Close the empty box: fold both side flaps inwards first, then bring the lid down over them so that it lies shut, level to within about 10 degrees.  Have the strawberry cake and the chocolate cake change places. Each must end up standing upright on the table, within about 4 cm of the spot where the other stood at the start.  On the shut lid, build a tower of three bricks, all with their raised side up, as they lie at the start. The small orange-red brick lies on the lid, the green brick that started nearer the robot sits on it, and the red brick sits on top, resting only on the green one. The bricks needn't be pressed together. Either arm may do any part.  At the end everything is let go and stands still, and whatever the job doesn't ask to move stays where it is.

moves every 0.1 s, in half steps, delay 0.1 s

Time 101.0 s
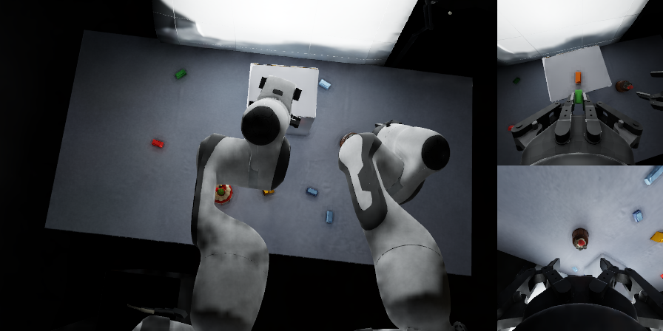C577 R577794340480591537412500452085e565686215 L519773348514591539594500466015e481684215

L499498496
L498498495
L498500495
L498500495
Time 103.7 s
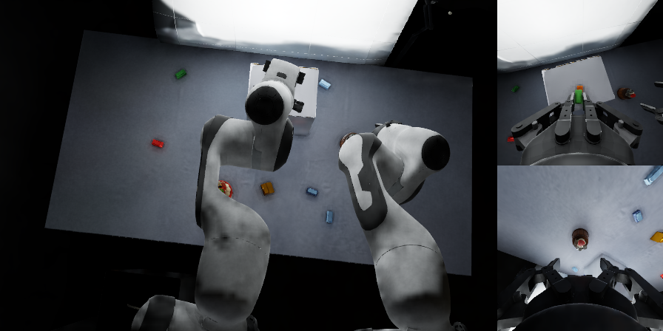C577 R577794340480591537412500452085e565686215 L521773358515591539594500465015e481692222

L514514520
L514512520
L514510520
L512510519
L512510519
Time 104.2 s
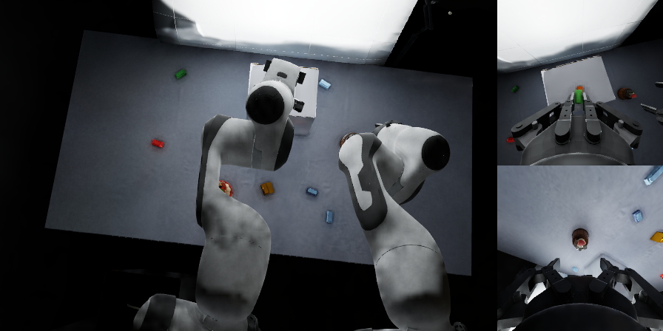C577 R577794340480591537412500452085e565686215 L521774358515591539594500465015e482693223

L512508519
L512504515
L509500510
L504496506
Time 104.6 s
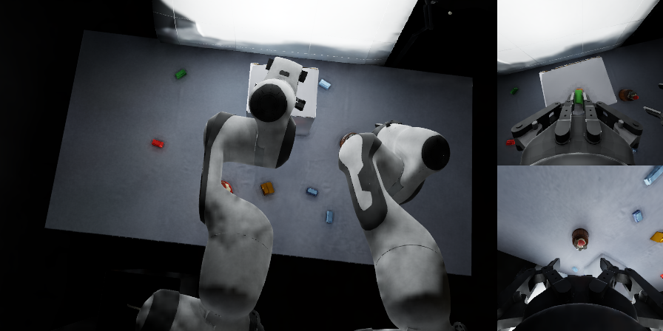C577 R577794340480591537412500452085e565686215 L522776360514591540593501464015e482695224

L502494501
L498494499
L497496497
L495498496
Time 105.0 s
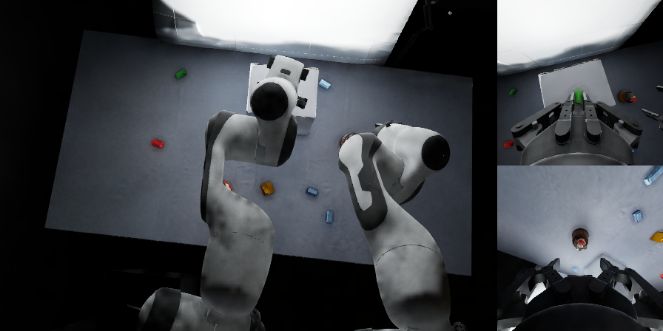C577 R577794340480591537412500452085e565686215 L523775361515591540594500465015e483696225

L498500495
L498500495
L499500496
L499500496
L499500496
L499500496
L499500496
L499500496
L499500496
L499500496
L499500496
L499500496
L499498496
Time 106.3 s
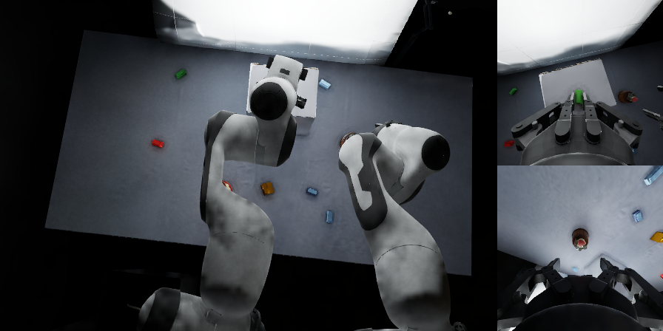C577 R577794340480591537412500452085e565686215 L523775361514591540594500465015e483696225

L499498497
L499496497
hold
hold
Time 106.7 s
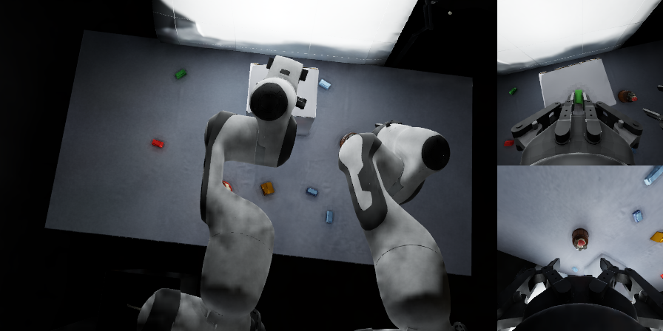C577 R577794340480591537412500452085e565686215 L523775361514591540594500465015e483696225

hold
L501502503
L501506503
L501510503
L501512503
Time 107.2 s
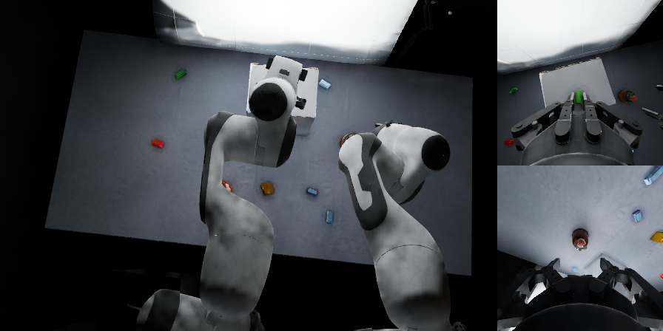C577 R577794340480591537412500452085e565686215 L522775360514591539594500465015e483695224

L501512503
L502512505500500500490
L502510505
L504510506
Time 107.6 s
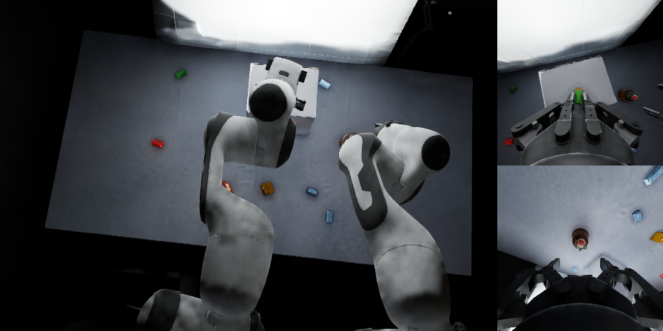C577 R577794340480591537412500452085e565686215 L522776360514591539594500465015e483695224

L504510506
L504510506
L504510506
L504510506
L504510506
L504510506
L504510506
L504510506
L504510506
L502500505
L502490505
L501478504
L501466504
L501462504
L501460504
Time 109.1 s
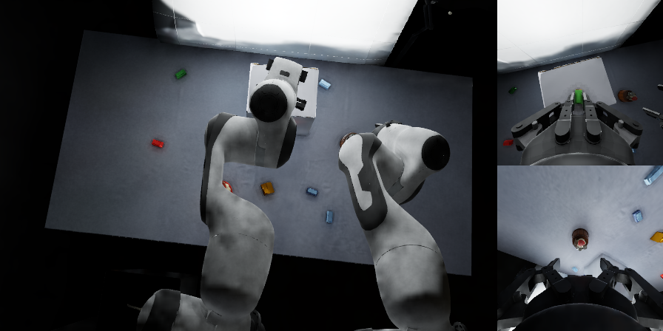C577 R577794340480591537412500452085e565686215 L523776360515591539594500465015e483695224

L497464501
L496468501
L486474478
L480478461
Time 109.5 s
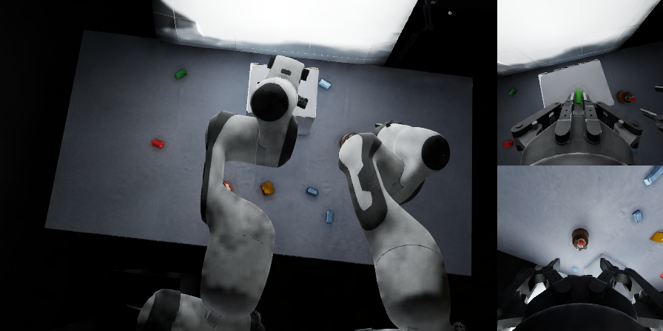C577 R577794340480591537412500452085e565686215 L523774361515590540594500465015e483695224

L474480447
L475478449
L473474448
L472472452
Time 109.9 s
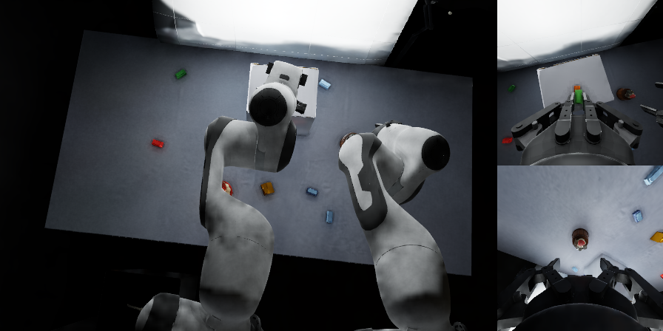C577 R577794340480591537412500452085e565686215 L523776357515591539594499466015e482693222

L473472455
L473472457
L475472457
L476472460
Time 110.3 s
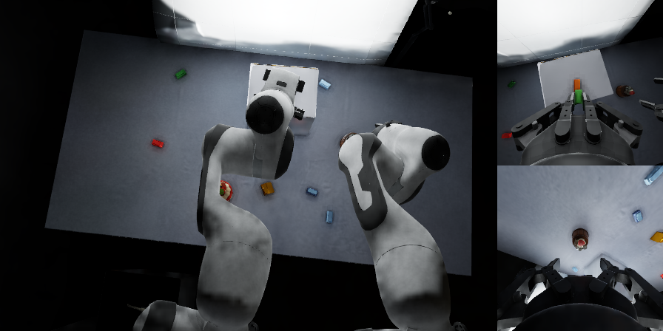C577 R577794340480591537412500452085e565686215 L521776353515591539594499466015e482689220

L476474460
L477474462
L479474469
L481472476503504503490
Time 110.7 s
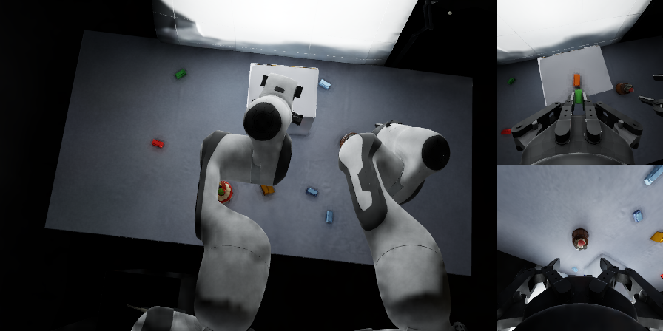C577 R577794340480591537412500452085e565686215 L520776350515591539594498467015e481687218

L481470481503504503490
L482470483503506503490
L484472484501506503490
L486474485
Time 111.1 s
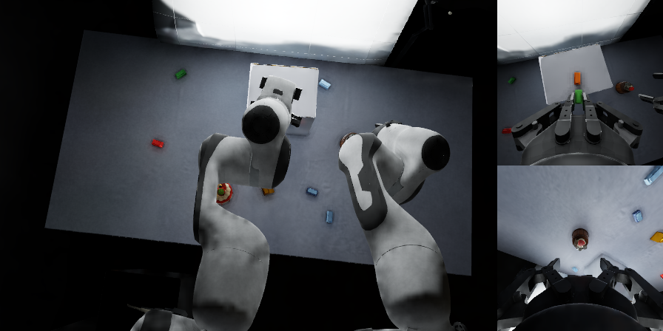C577 R577794340480591537412500452085e565686215 L519775349515591539594499466015e481686217

L489482488
L494490492
L499500496
L502504501
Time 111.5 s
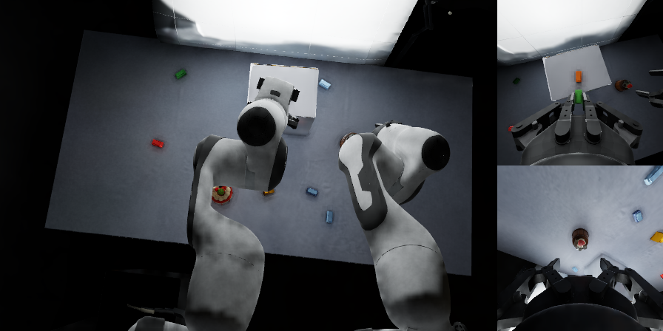C577 R577794340480591537412500452085e565686215 L518772347515591539594499465015e479683215

L501506503
L501504504
L500504506
L502502507
L502502507
L502502507
L502502507
L502502507
L502502507
L502502507
L502500507
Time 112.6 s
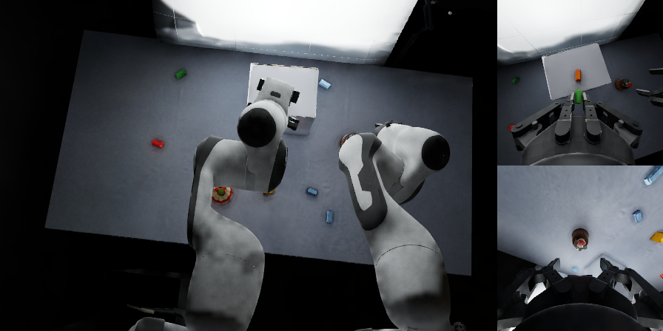C577 R577794340480591537412500452085e565686215 L518773347515591539593500464015e479683214

L501500504
hold
hold
hold
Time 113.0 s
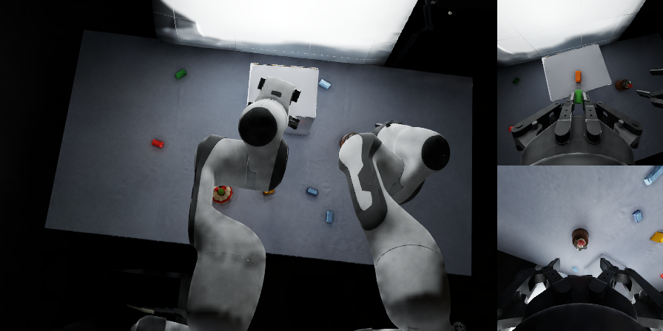C577 R577794340480591537412500452085e565686215 L518773348515591539593500464015e479683215

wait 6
L510500520
L516502539
L518502544
L519508549
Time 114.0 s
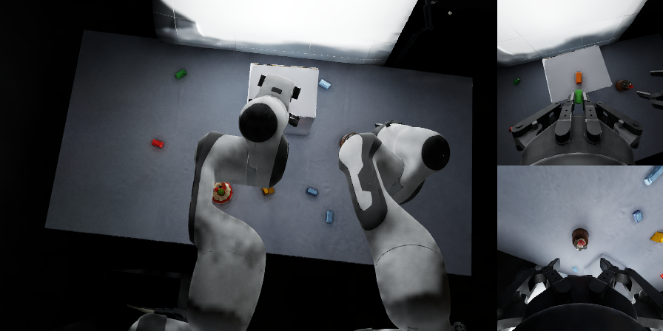C577 R577794340480591537412500452085e565686215 L518772349515591539593500464015e480685216

L520510547
L521510543
L517508536
L517506531
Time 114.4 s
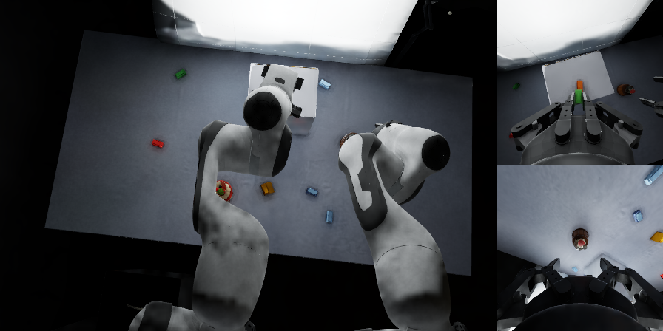C577 R577794340480591537412500452085e565686215 L520773355514591539593501464015e481689220

L516506527
L517504525
L516504522503498497490
L514504522
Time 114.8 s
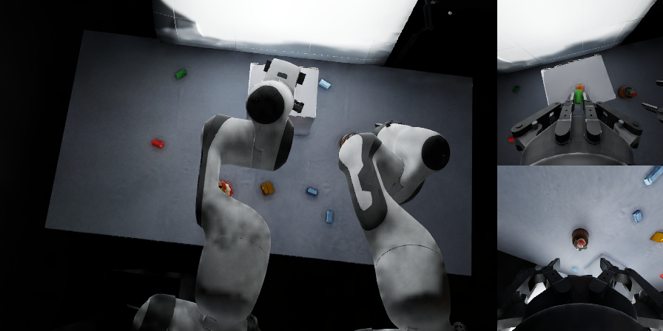C577 R577794340480591537412500452085e565686215 L521774358514591539593501464015e481693223

L512504519
L510504514
L509504511
L508502507
